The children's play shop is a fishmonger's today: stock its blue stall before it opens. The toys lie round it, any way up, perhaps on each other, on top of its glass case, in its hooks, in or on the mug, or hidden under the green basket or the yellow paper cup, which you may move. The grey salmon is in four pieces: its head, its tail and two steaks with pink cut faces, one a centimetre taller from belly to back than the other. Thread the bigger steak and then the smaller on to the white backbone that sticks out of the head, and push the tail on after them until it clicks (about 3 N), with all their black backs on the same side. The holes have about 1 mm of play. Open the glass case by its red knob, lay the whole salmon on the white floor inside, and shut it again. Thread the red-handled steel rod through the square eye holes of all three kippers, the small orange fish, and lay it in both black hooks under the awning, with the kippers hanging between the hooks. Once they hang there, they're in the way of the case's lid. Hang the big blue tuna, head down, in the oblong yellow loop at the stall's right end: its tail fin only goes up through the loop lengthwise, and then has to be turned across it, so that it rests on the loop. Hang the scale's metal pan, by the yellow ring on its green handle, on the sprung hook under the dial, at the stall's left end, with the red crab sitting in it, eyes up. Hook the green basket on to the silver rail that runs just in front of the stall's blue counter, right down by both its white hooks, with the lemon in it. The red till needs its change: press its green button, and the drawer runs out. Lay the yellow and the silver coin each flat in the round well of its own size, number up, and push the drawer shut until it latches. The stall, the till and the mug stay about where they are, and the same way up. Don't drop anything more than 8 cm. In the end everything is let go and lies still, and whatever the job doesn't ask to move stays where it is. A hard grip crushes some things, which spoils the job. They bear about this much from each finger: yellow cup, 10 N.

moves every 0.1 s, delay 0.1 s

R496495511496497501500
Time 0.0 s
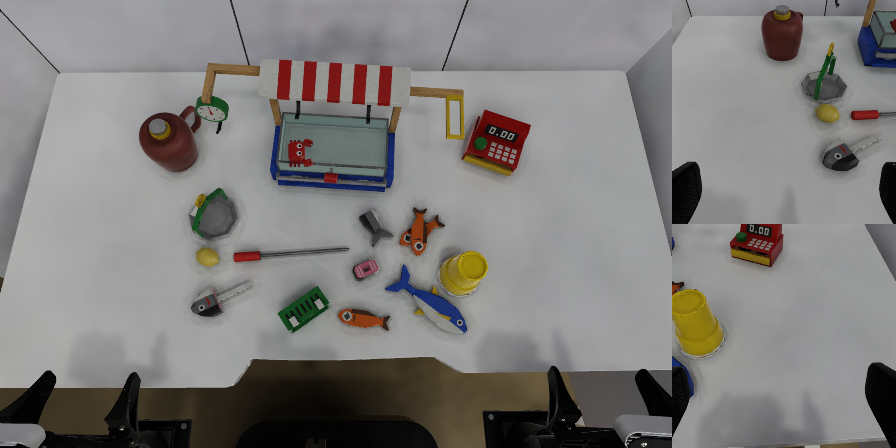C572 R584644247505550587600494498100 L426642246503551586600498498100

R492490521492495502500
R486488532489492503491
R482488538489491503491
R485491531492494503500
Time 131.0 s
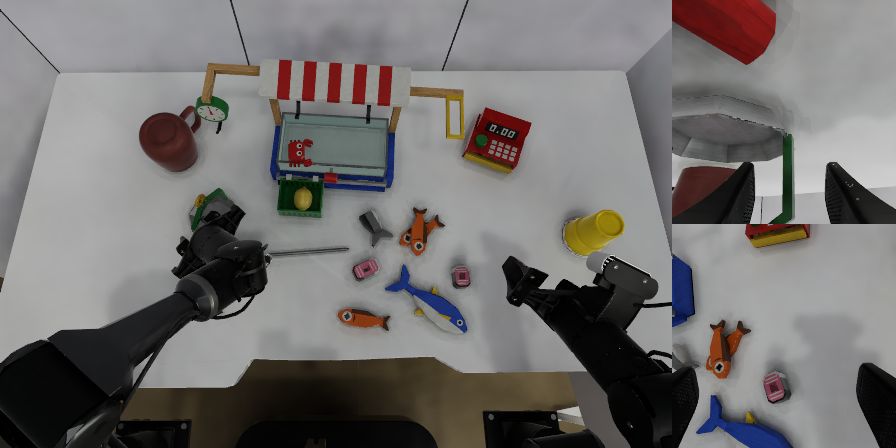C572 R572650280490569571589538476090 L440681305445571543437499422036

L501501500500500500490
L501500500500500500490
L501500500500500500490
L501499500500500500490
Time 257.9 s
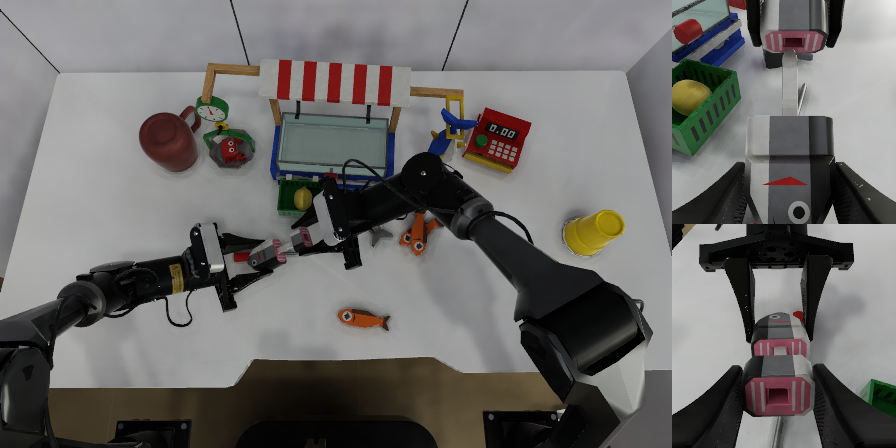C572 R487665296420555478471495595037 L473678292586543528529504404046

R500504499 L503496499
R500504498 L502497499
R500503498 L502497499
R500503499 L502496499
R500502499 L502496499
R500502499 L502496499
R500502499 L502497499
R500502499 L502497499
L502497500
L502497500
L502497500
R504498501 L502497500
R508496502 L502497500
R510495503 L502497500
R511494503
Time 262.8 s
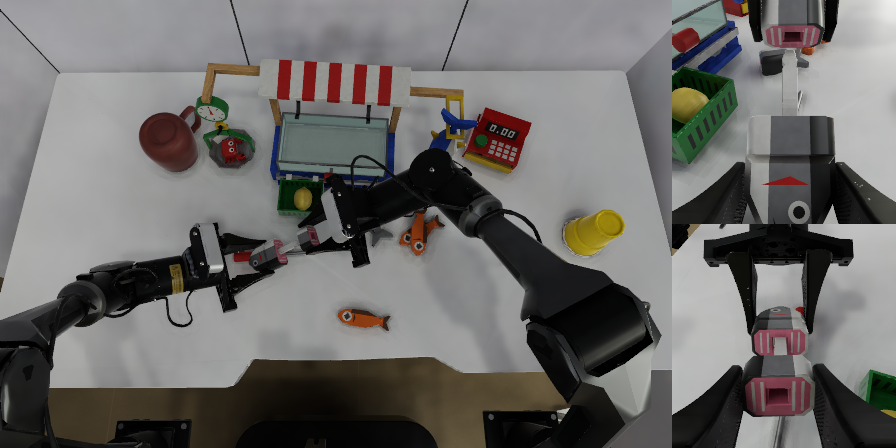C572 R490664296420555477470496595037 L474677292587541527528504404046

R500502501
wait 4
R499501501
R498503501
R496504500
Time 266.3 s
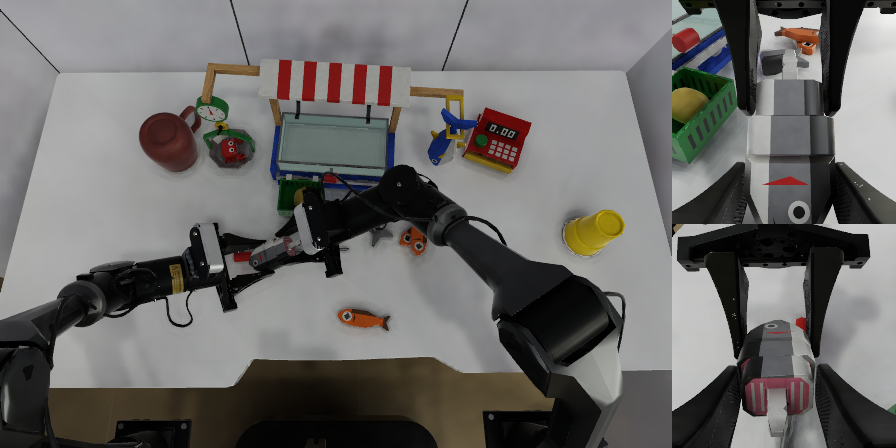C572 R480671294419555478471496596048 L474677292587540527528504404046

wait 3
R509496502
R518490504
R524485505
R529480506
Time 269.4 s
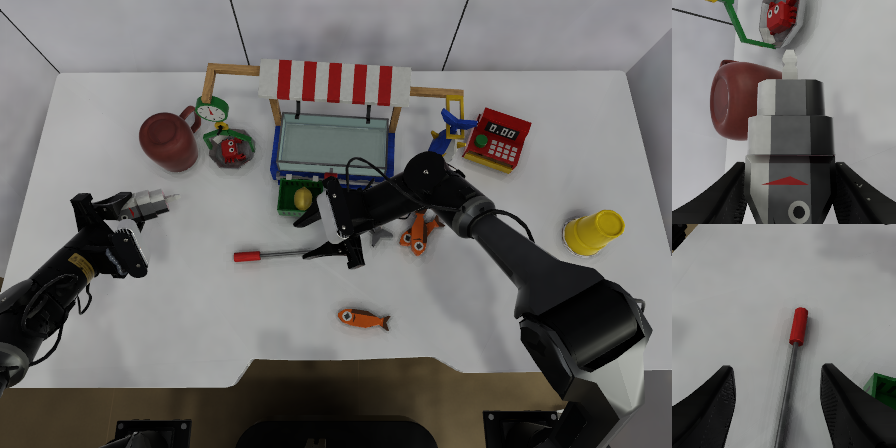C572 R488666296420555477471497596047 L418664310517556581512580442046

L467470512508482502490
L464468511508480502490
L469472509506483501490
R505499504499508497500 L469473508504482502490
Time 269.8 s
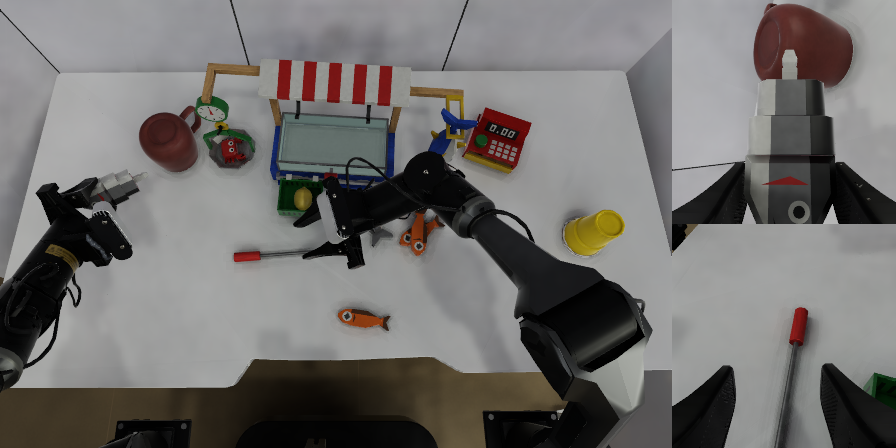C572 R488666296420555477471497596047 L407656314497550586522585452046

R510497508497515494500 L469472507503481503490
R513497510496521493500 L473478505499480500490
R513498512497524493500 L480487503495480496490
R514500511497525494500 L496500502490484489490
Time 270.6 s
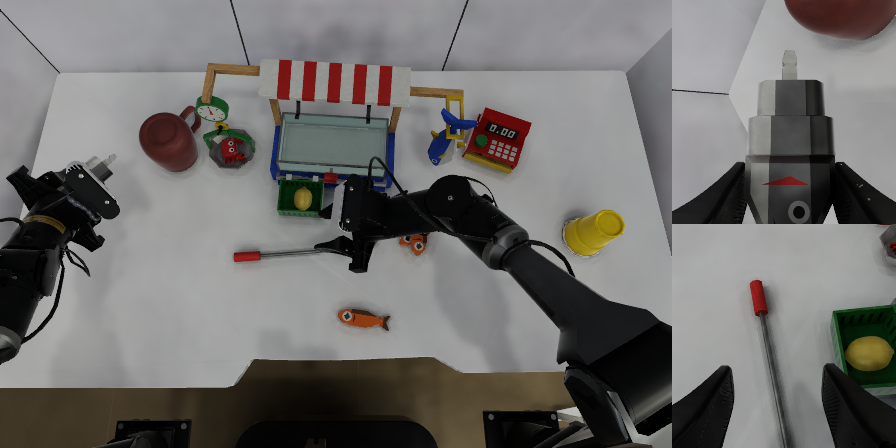C572 R497664299424564508515506599051 L404657315482568571550568447046

R510505505500517497500 L528512499490503489490
R511506504500518497500 L531512498489505489490
R510505504500516498500 L529510499491505490490
R512507506500517498505 L533510497490507489490
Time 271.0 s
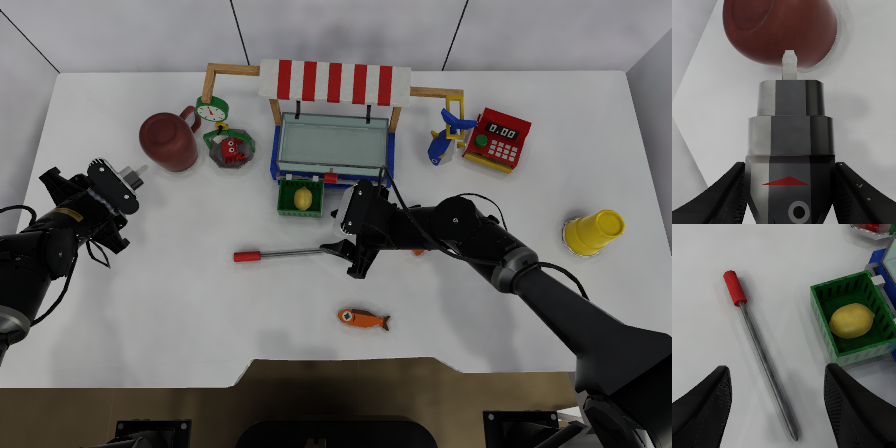C572 R500665300428567520533507594051 L413663314494579562555554436046

R514509506500518498505 L536510496490508489490
R512507505500516498500 L533507497491508490490
R514508506500518498500 L536508496491510491490
R516510506500520498500 L538508495490512491490
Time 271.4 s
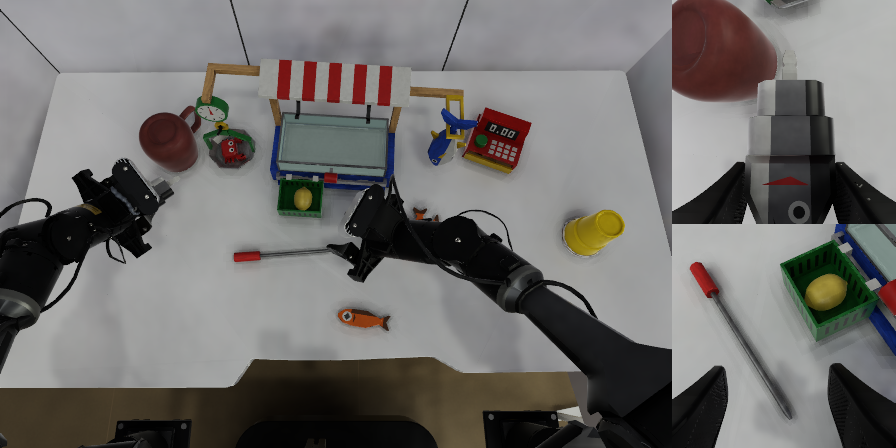C572 R504668300434568530548508587056 L423667312508585552554540426046

R515510506501517498500 L533506496492511493490
R517511507502518498500 L535505495492513492490
R519512507502519498500 L539505495492515492490
R517510507502517498500 L534504495493513493490
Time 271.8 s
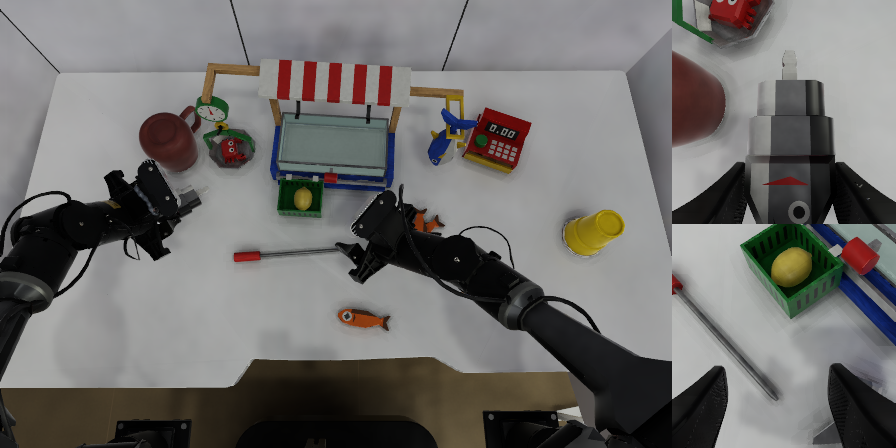C572 R510672301443570542564506577056 L435671311522588541547528416046

R517510508502517499500 L537501498495511491490
R517510508502516498500 L539498500496509489490
R518511507503515498500 L541496502496509488490
R514507506502512498500 L531496502497507490490
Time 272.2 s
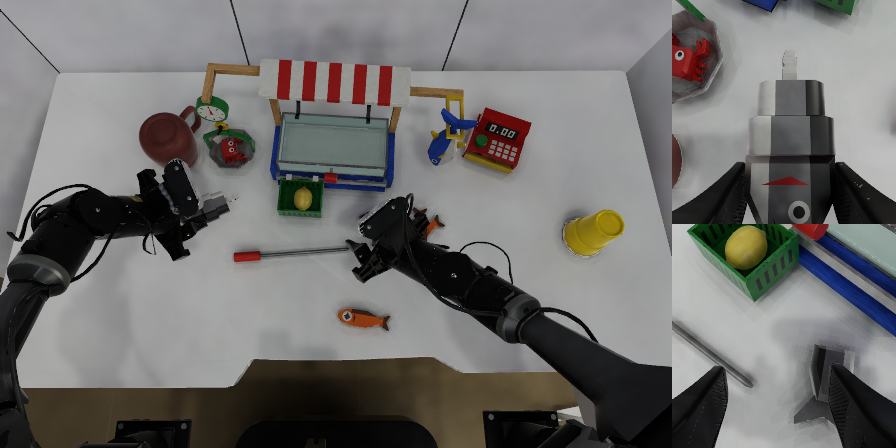C572 R515676303452571551576505565056 L446672311536587533539518410046

R512506506502511499500 L526494503498504491490
R511506506502510499500 L523492504499502491490
R510507506502509499500 L523491504500502491490
R510507505502508499500 L520491504500501492490
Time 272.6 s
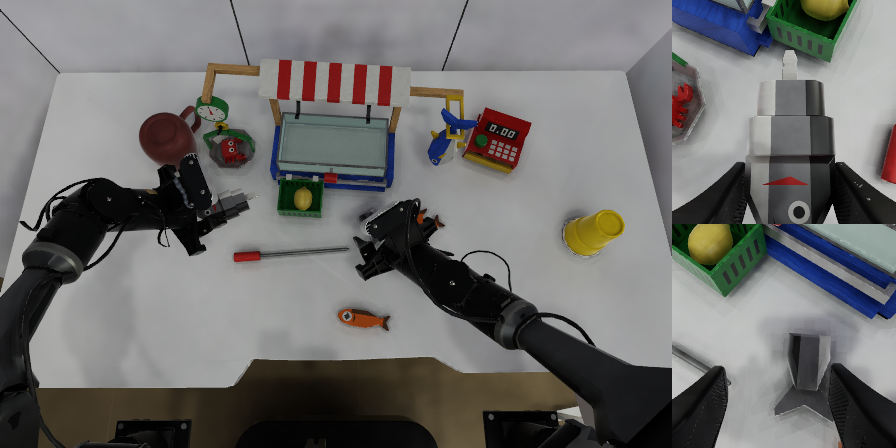C572 R517677304457570556581504558056 L453672312543585531539514409046

R508507504502507498500 L517492503500502493490
R507508503502505498500 L515493502499502494490
R506508503502504497500 L514493502499502495490
R506508503501504498500 L514493502500501495490
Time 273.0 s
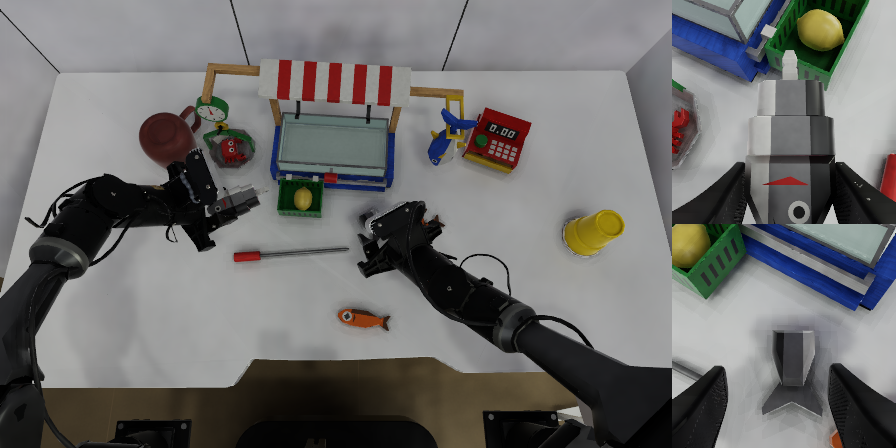C572 R520678305461570560586504551056 L457671313549582531539511409046

R506507503501504497500 L513493502500501495490
R506507503501504497500 L512493502500501496490
R505506503501503497500 L508494501500501497490
R504506502501502498500 L506494501
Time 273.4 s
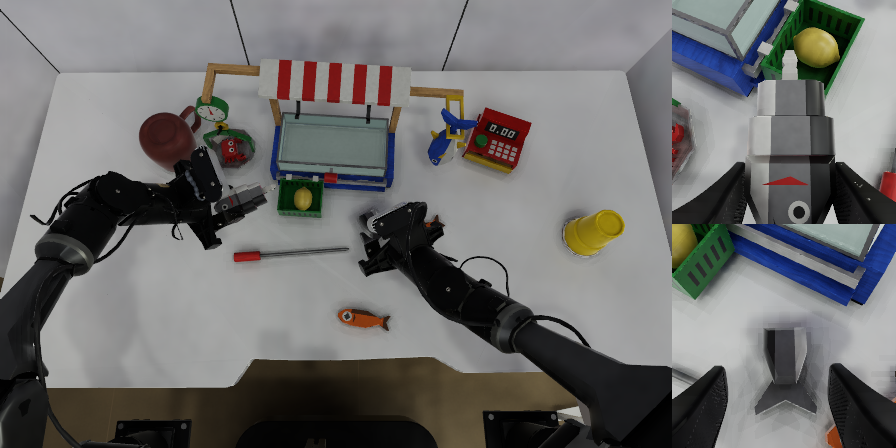C572 R521678305463570561588504548056 L460670314551580530539510409046

R503505501 L504494500
R502505501 L504495500
R502505502 L504495500
R502503502 L504495500
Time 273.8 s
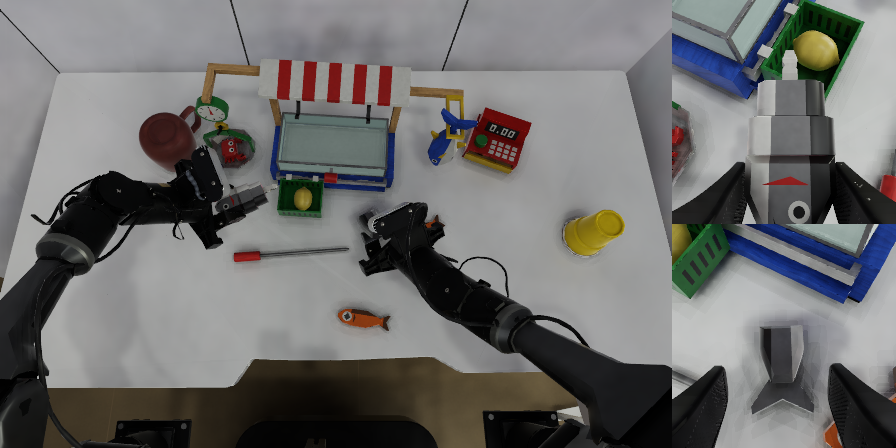C572 R521679305464570562588503548056 L460670314552580531539509409046

R501502501 L504495500
L503497499
L501498499
hold
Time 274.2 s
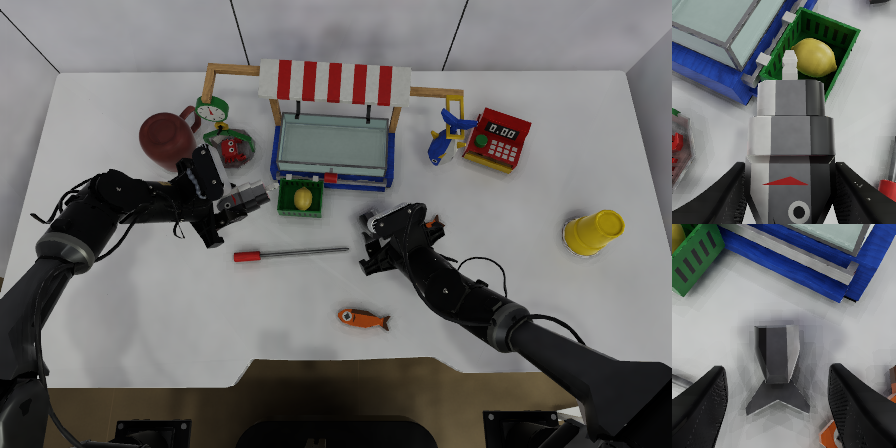C572 R521680306465570562588501548056 L461669314553579530539509408046

hold
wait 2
R498506506
R496511511
R495509511
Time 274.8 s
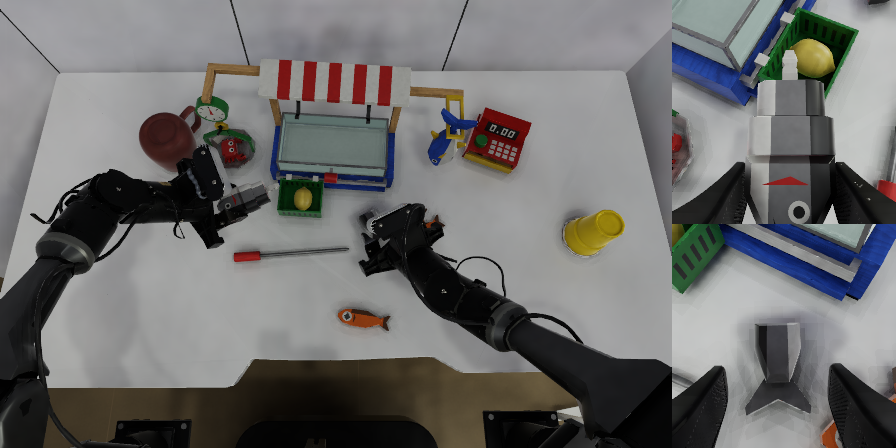C572 R521683306465571561587501549056 L461669314553579530539509408046

R494505514
R495502515502502501500
R496502515503502501500
R496501514502502502500
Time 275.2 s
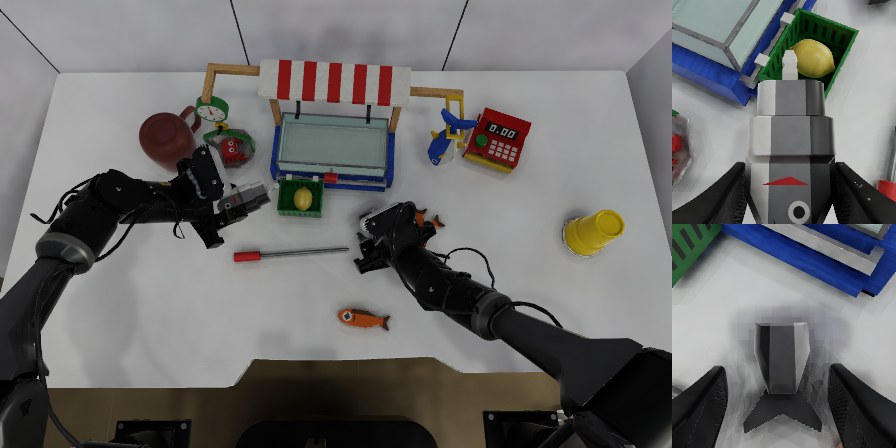C572 R519686308465572561587501549056 L461669314553579530539509408046

R496499512502501502500
R496499511
R497499511
R497500512
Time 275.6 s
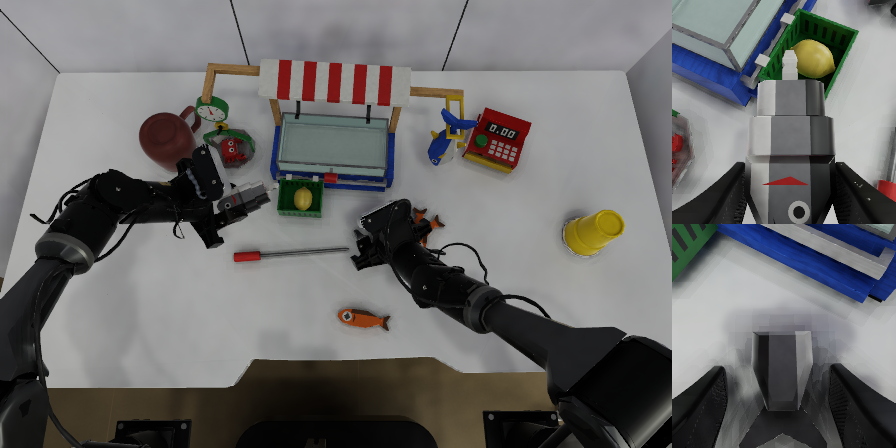C572 R518688310465571561587501549056 L461669314553579530539509408046

R498498511
R499496509
R500496507
R500496506
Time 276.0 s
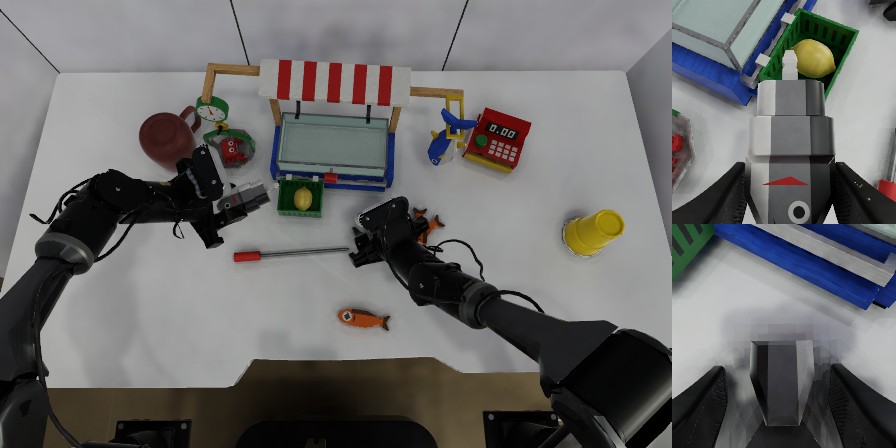C572 R518689311465571561587501549056 L461669314553579530539509408046

R500496506
R500497505501501501495
R500497503501501501495
R500498502500501500490
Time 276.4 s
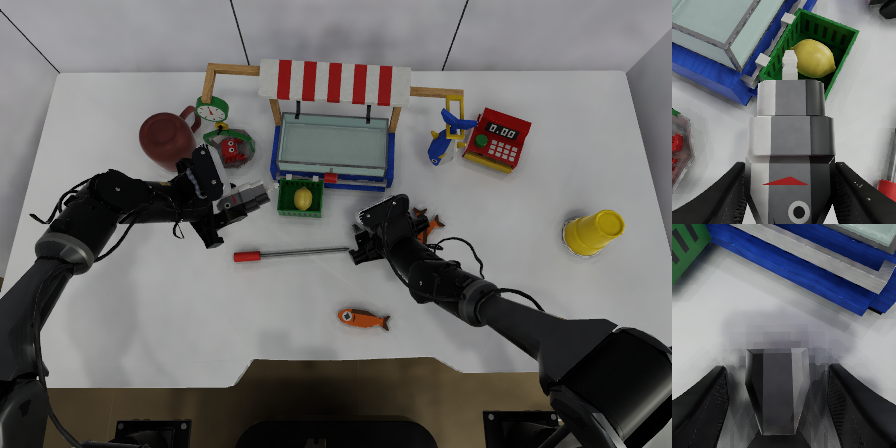C572 R518688312465570562588501548052 L461669314553579530539509408046

R500499501500500500490
R500499500500500500490
R499500499500500500490
R500500499500500500490
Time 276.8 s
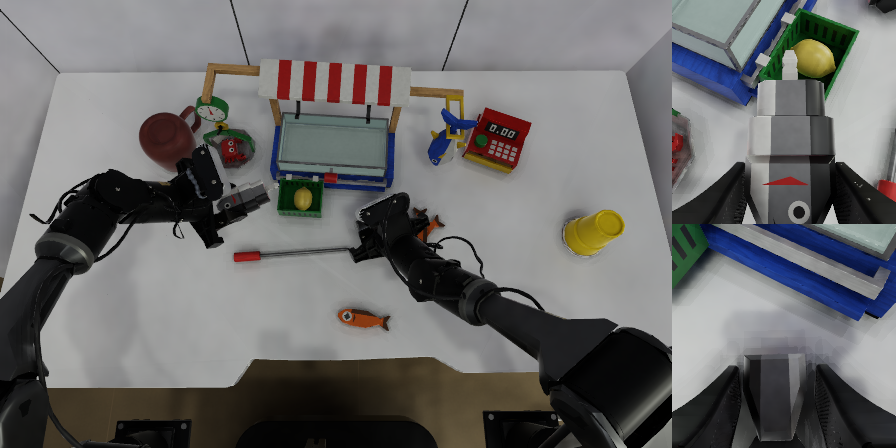C572 R518688313465570563588501548036 L461669314553579530539509408046

R500500499500500500490
R499500499500500500490
R499500499500500500495
R500500499500500500495
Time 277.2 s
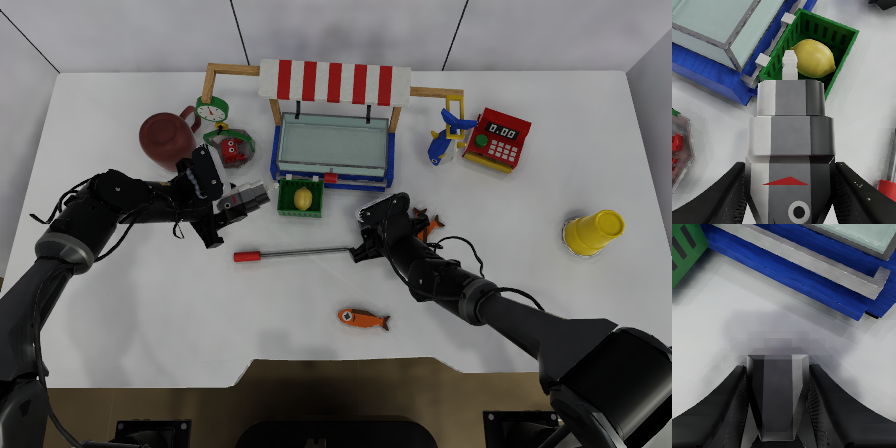C572 R518688313465570563588501547032 L461669314553579530539509408046

R500500500500500500495
R500500500500500500505
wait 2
R500495500
R500489500
R500485499
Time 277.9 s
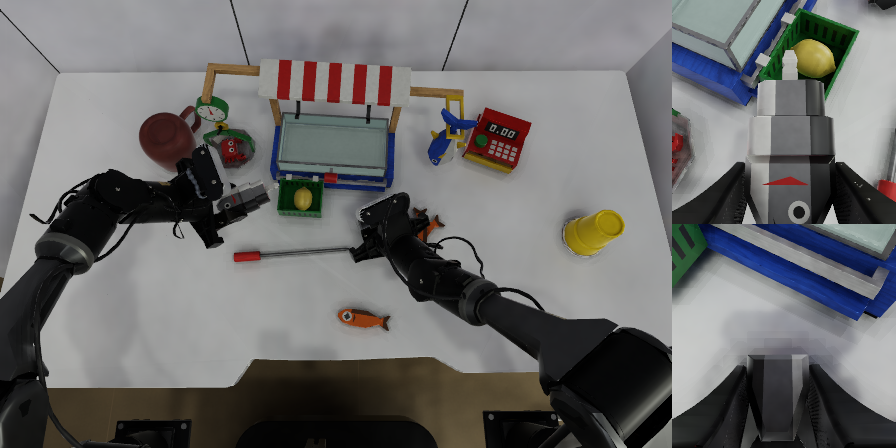C572 R518688313466570563588501547032 L461669314553579530539509408046

R499482499
R497472497501493501500
R495464495501488502500
R494456492502482502500
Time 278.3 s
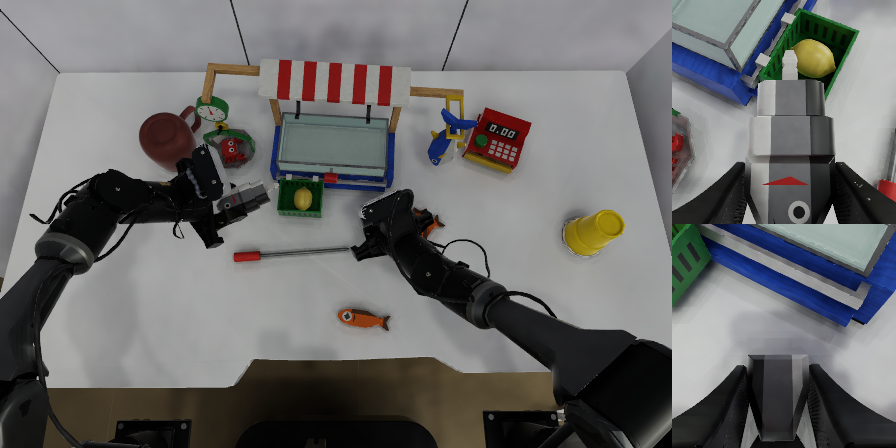C572 R518681312463570562586501551032 L461669314553579530539509408046

R495453490503479502500
R496466492502484501500
R496470490503483499500
R497471487503481499500
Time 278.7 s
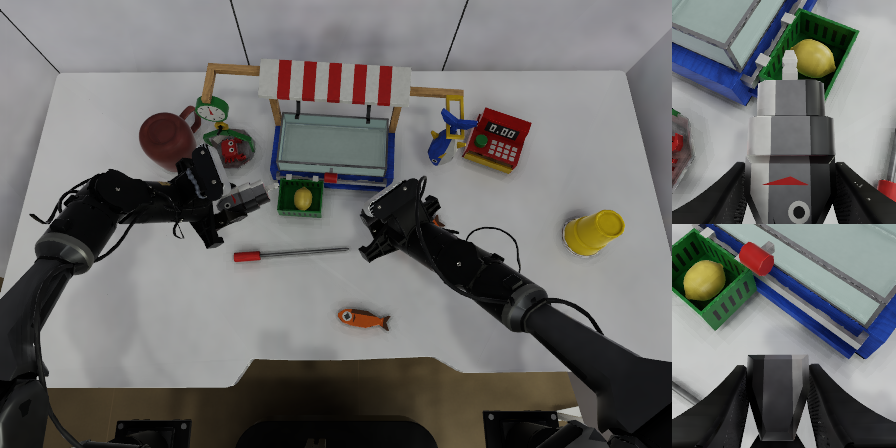C572 R517669310451568555576502565032 L461669314553579530539509408046

R498471485503477498500
R498472484503475498500
R498480483501475497500
R499486482500476496500
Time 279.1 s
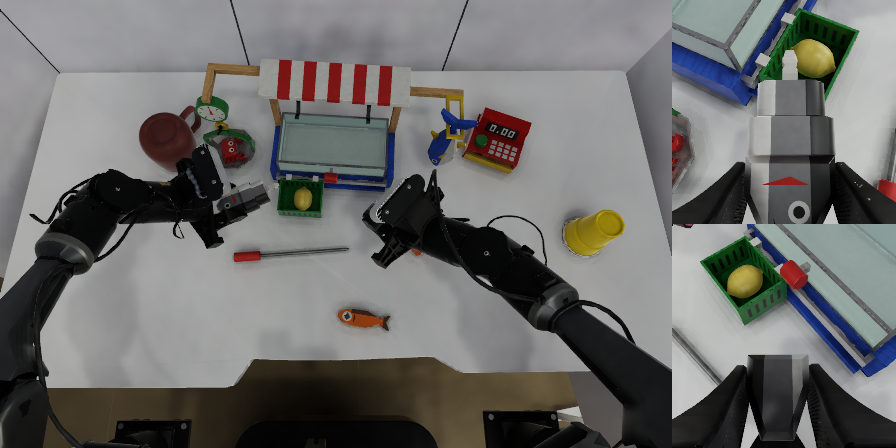C572 R517662306441567544558498581032 L461669314553579530539509408046

R500495483499476496500 L512499494499504500490
R501501483499476495500 L524497488499508500490
R500507485498477496500 L536498482498511500490
R500513486497479496500 L540500478498513500490
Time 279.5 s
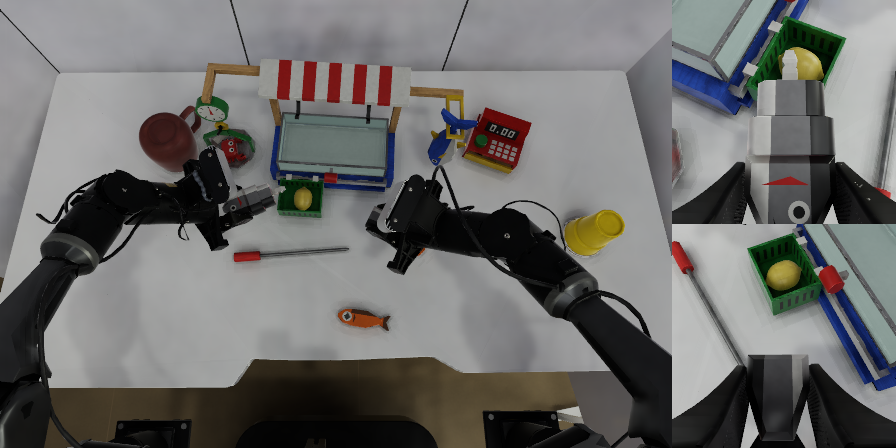C572 R518661302435570529537496593032 L467669311555579526533508406046

R500515488497482496500 L537501479498512501490
R500517489497483497500 L535506478497512502490
R500519489498483498500 L534510477497512502490
R500519490498484499500 L532514477496511502490
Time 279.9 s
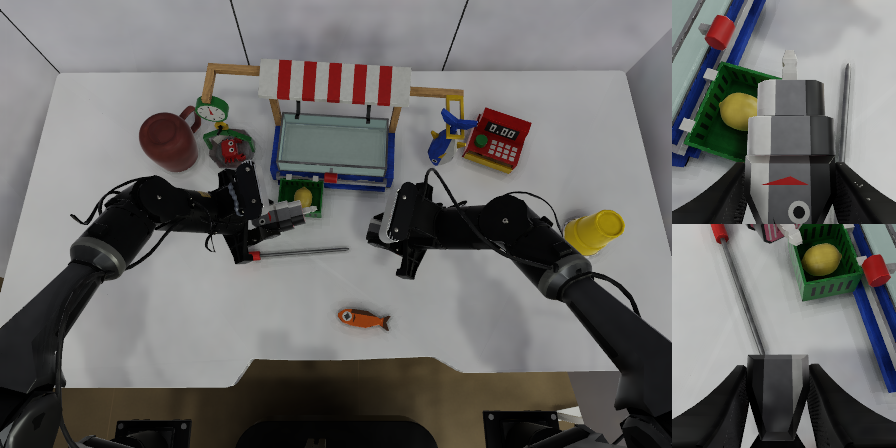C572 R518667299434573515519497598032 L479669304558580517520507402046

R499513492498488500500 L523513483497508502490
R498510493498490501500 L518514486497507502490
R497509493498491501500 L515514487497506502490
R497509493498492501500 L513515488497506502490
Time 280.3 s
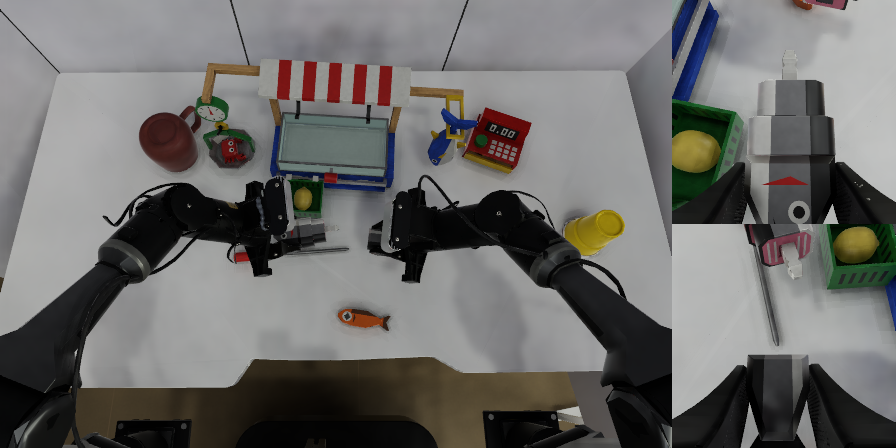C572 R518672297433574507508497600032 L486672299558581510511504401046

R497508494498493502500 L512514489498505502490
R497506495498494502500 L510512491499504502490
R498505495497494502500 L508511491499504502490
R498504495497495502500 L507511492499503502490
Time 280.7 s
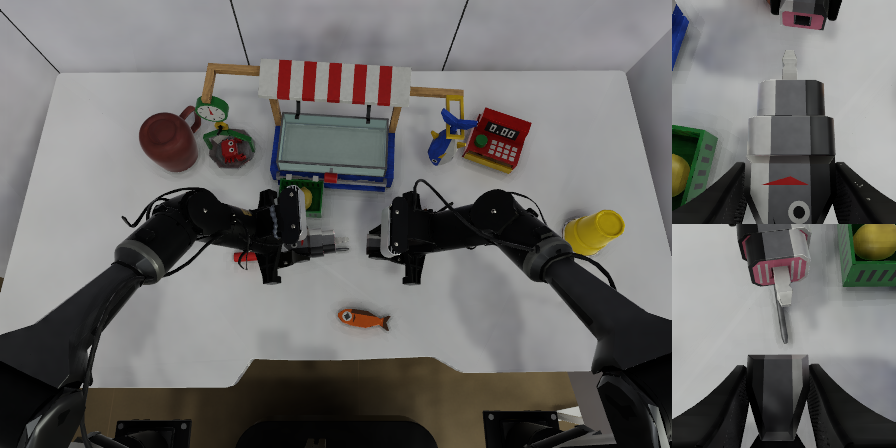C572 R518675296433574503503498600032 L489674296558581506507503400046

R498503495498495502500 L506511493499503502490
R498503495498495502500 L506512493499503502490
R498502495498496502500 L506511494499503502490
R498501495498497502500 L504510495499502502490
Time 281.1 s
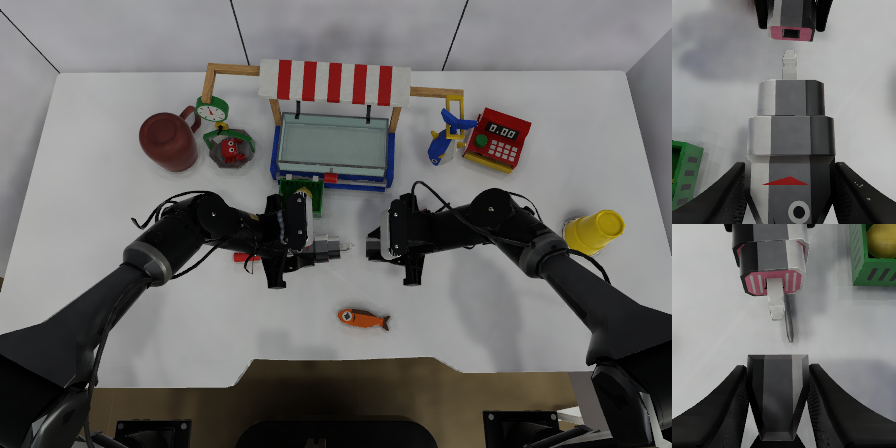C572 R517677296433574500498498600032 L492675294558582504504502400046

R498499496498498502500 L502508497
R499498496498498502500 L500507498
R499499496497498501500 L500507499
R499499496497498501500 L500507499
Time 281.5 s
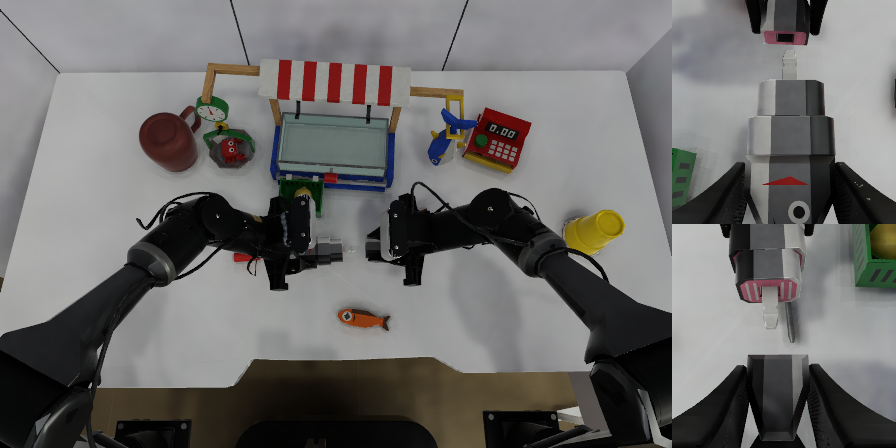C572 R517677296433574500497498600032 L492676294558582503503502400046

R499498496497499501500 L500507499
R500499497 L500506499
L500503499
L500502499
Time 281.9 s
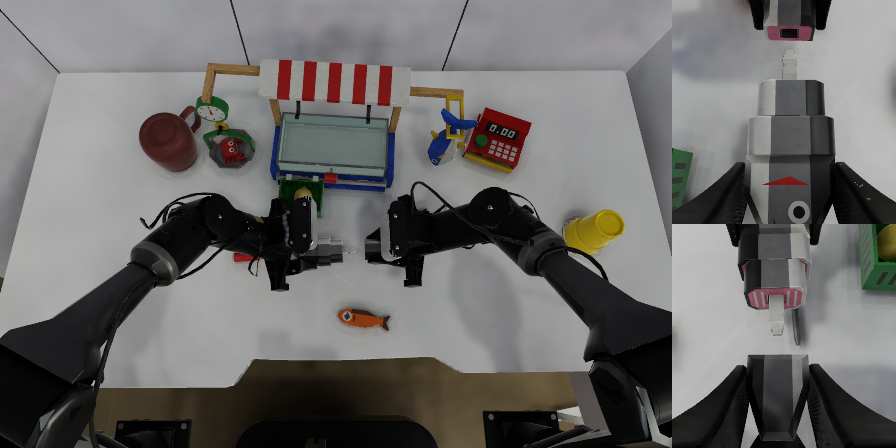C572 R517677295432573498496500600032 L492677294557582503503501400046

hold
hold
hold
hold
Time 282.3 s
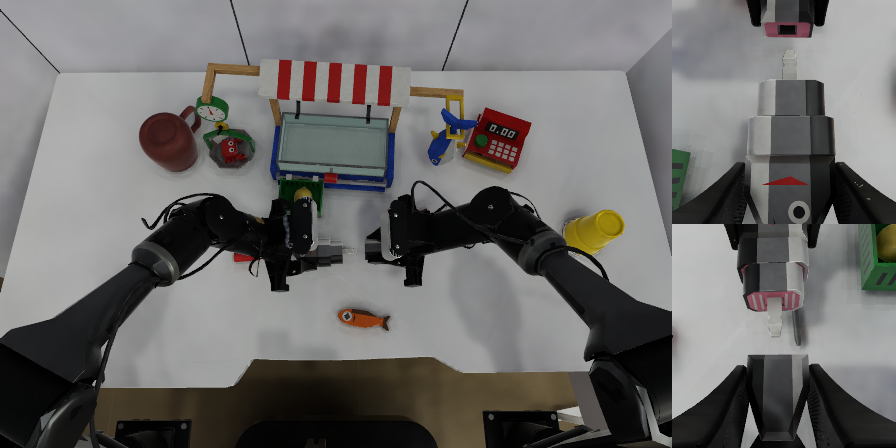C572 R517676295432573497496500600032 L492677294556582503503501400046

R497501499501499499500
R494501498501498498500
R492502498501498497500
R491502499501498497500
R494502500
R497501501
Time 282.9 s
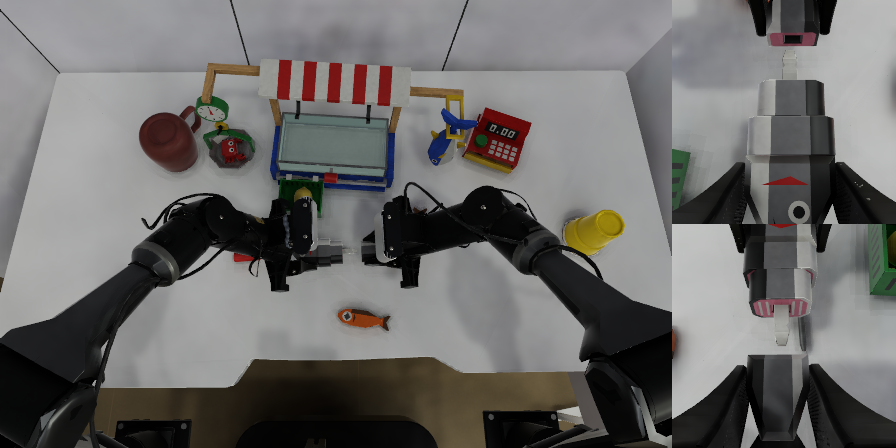C572 R515677294434575495494501600032 L492677294556582503503501400046

R499501502
R499501502
R499500502
R499500502
R499500502
hold
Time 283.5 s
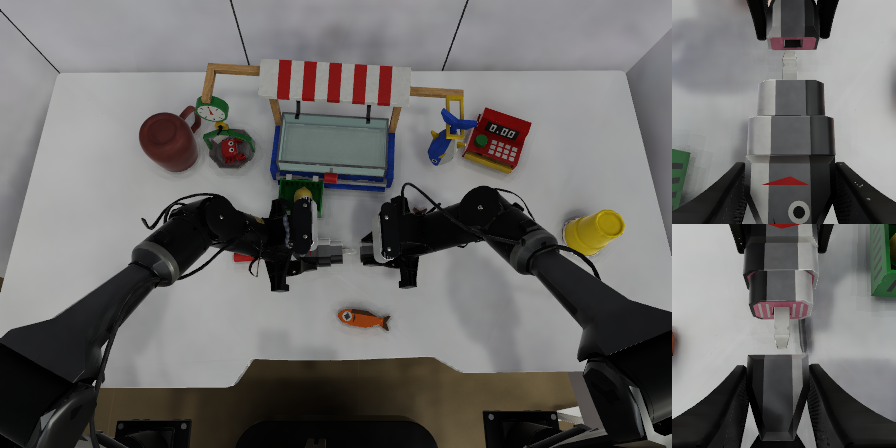C572 R515677294434575496494500600032 L492677294556582503503501400046

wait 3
R498500500500500501500
R497500500500500502500
R496500500
R495500500
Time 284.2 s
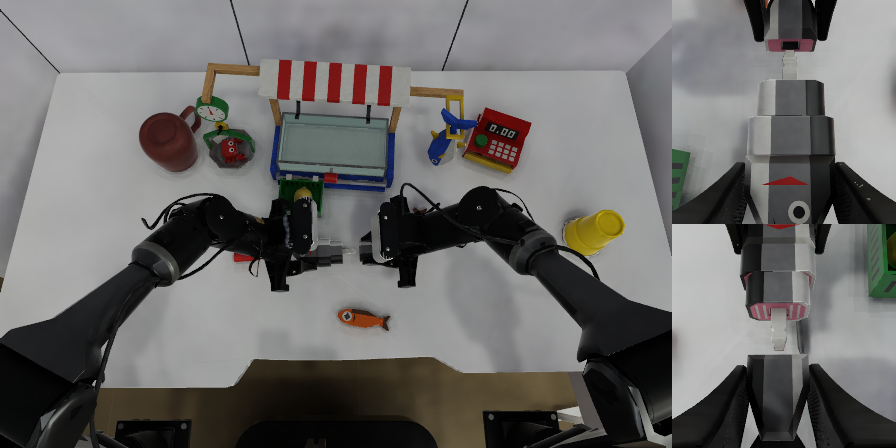C572 R515677295434575497494499600032 L492677294556582503503501400046

R494500499
R494500500
R494500500
R494500501
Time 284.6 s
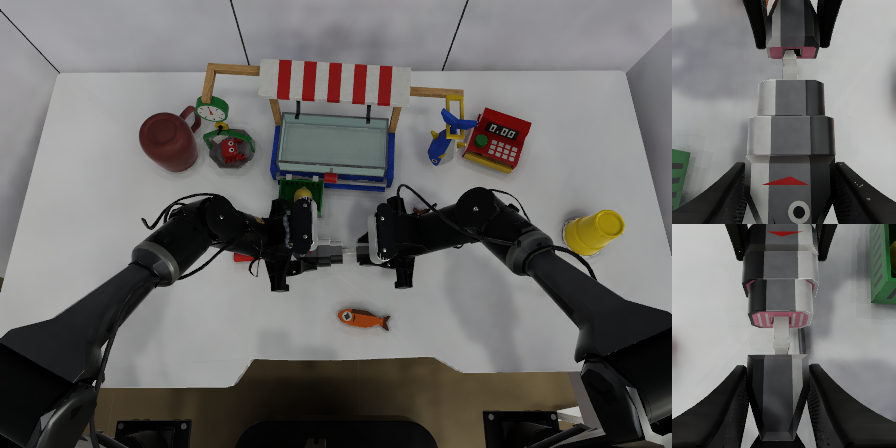C572 R513677294434575496493499600032 L492677294556582503503501400046

R495500501
R497500501
R498499501
R498499501
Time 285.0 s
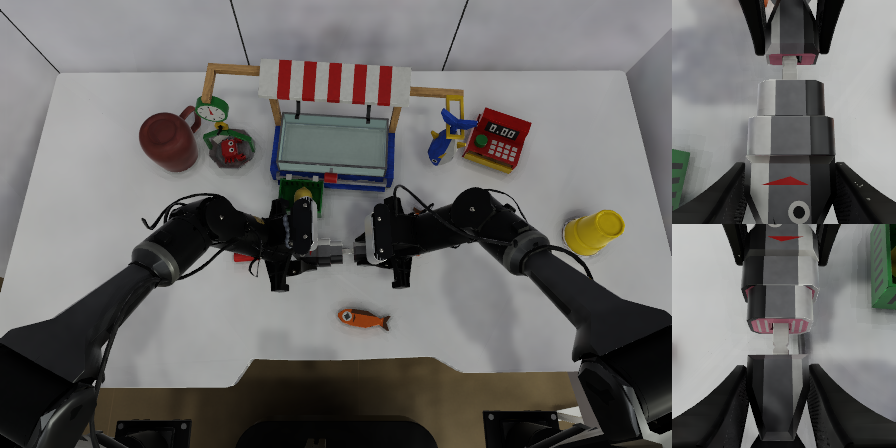C572 R512677294434575496493499600032 L492677294556583503503501400046

hold
hold
hold
hold
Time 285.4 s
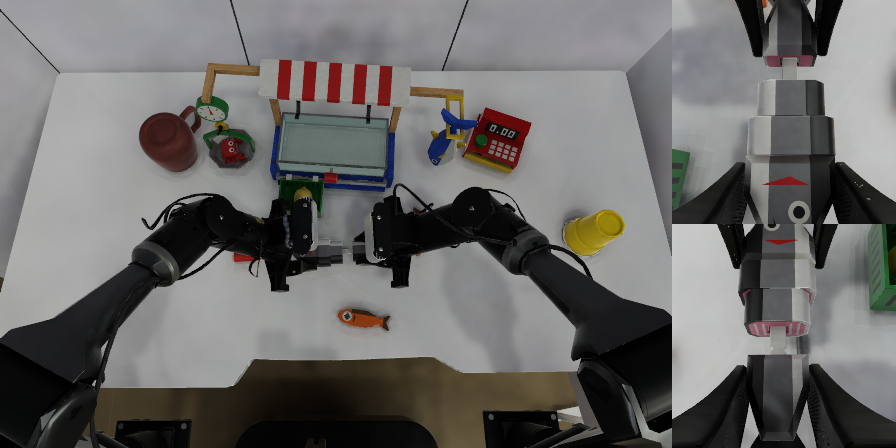C572 R512677294433574497494499600032 L492677294556583503503501400046

hold
R496500499
R493500499
R491500500
R493500500
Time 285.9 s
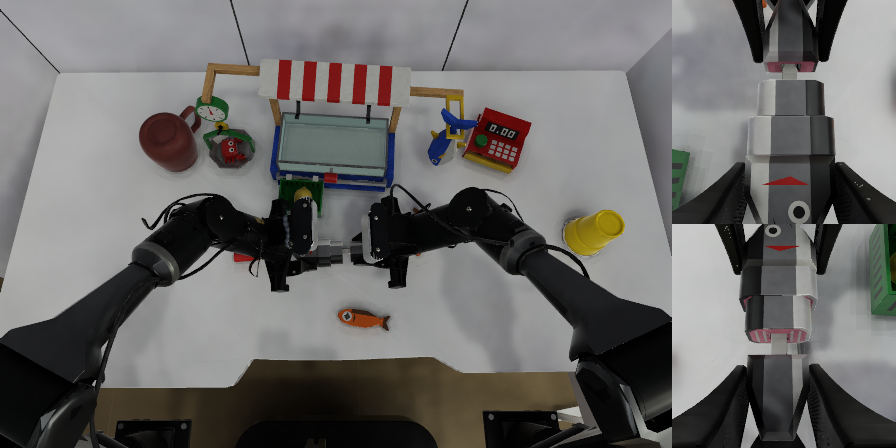C572 R511677294433574496494499600032 L492677294556583503503501400046

R493500500
R493500500
R490500500
R492499499
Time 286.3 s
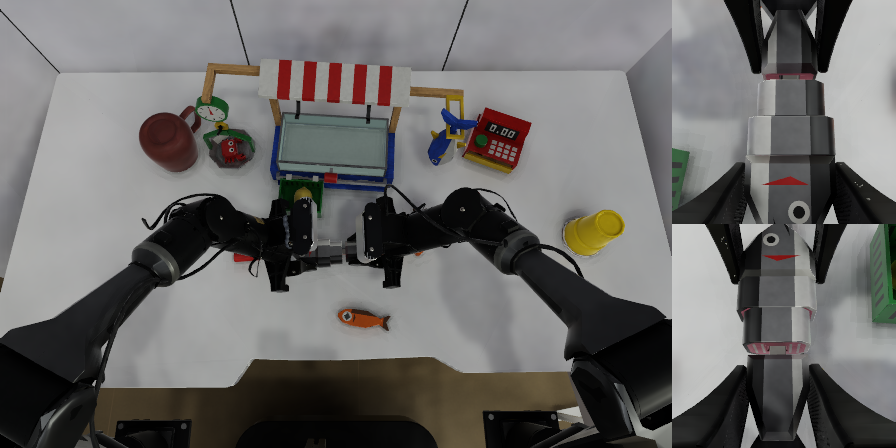C572 R508677294433574496494500600032 L492677294556583503503502400046

R495499499
hold
R498499500
R498499500
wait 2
R499500499500499500514
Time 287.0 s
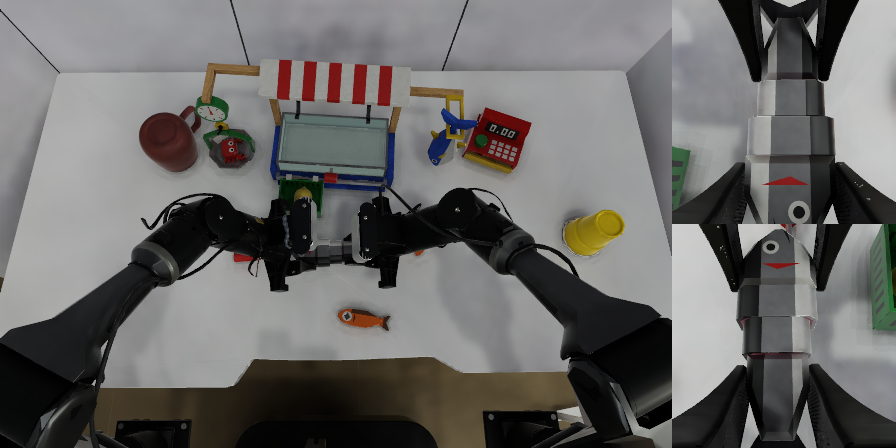C572 R507677294433575497494500600032 L492678294556583503503501400046

R499499499500499500512
R500500499500500500507
R503501500
R503502500
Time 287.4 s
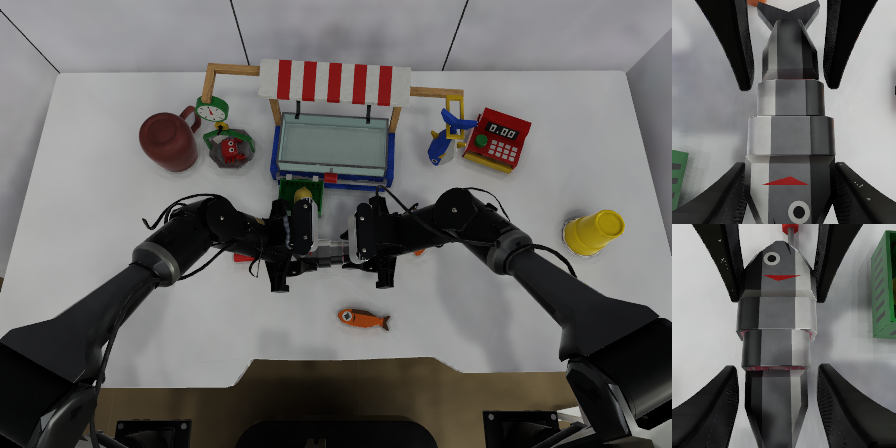C572 R506677294433574496493499600043 L492677293556583503502501400046

R503502500
R513492500
R523483501
R533475498500504499500
R537472495501506498500
R528480493501505498500
